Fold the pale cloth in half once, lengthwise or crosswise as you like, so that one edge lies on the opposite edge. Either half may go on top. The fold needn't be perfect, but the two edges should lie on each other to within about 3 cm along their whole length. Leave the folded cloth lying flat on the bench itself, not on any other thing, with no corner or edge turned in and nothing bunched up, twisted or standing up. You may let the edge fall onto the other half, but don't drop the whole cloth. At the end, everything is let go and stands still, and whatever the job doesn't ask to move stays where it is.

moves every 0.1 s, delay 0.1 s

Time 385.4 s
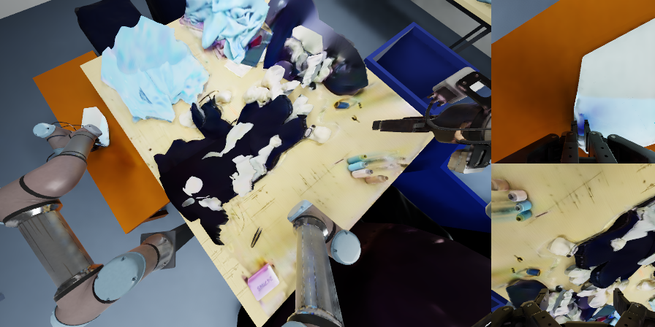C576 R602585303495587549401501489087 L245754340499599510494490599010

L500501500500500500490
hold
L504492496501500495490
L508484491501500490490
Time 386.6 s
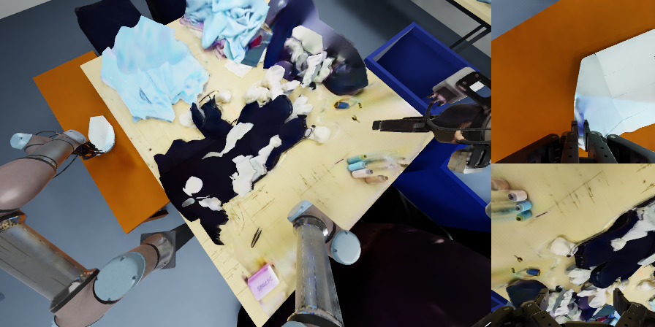C576 R602585303495587549401501489087 L263738319525596515479490597010

L563473423502487494490
L563474423502486494490
L563470424502485494490
L562467425503484494490
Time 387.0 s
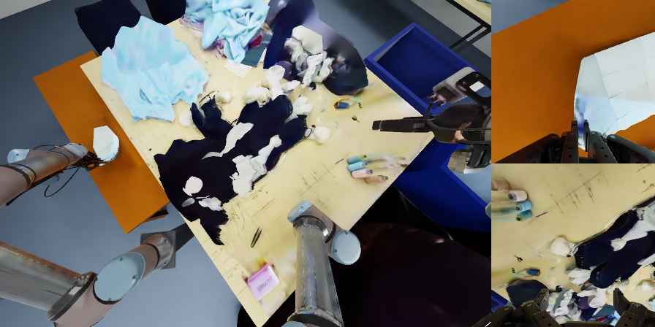C576 R602585303495587549401501489087 L279733300528594520467490594010

L560462426503482494490
L559458428503481493490
L556455431503481494490
L554453434503481495490
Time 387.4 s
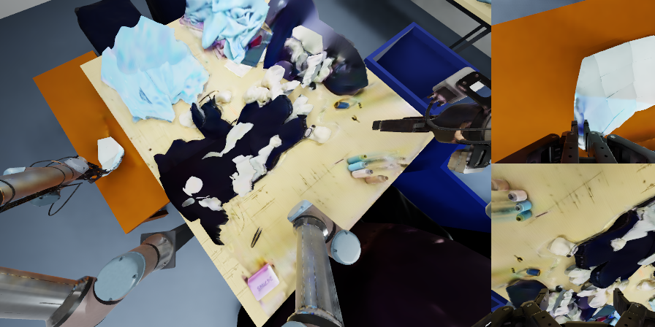C576 R602585303495587549401501489087 L293724283530592526453490588010

L544459446503484496490
L536466456502488498490
L524476471501492499490
L514485482501495499490
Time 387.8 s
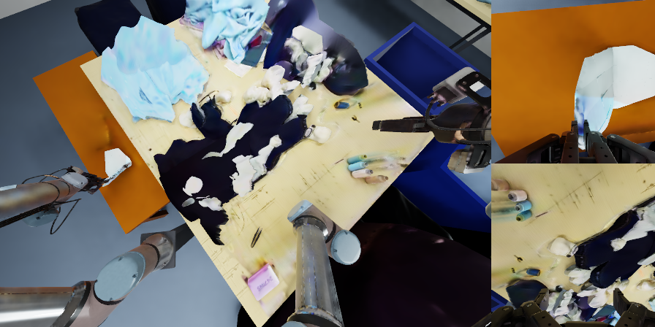C576 R602585303495587549401501489087 L304715271529590531442490581010

L507491491
L503495496
L501496498
L500497499
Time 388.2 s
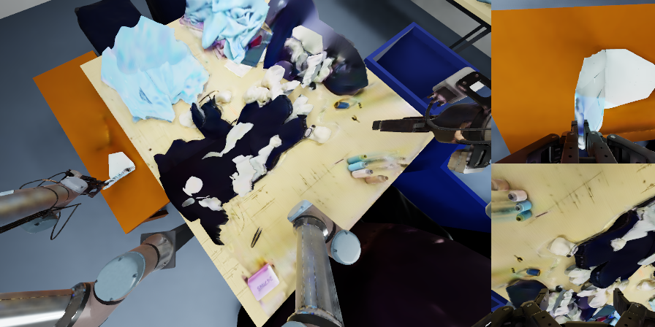C576 R602585303495587549401501489087 L306713268529590532441490580010

L500498500
hold
hold
hold
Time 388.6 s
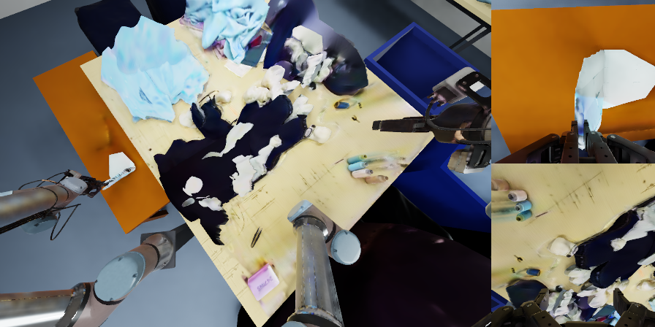C576 R602585303495587549401501489087 L306712268529590533440490579010

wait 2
L496495508499498500490
L492489516499496500490
L483478533497492499490
L476469549496490498490
L467470563493489497490
L461472574490488496490
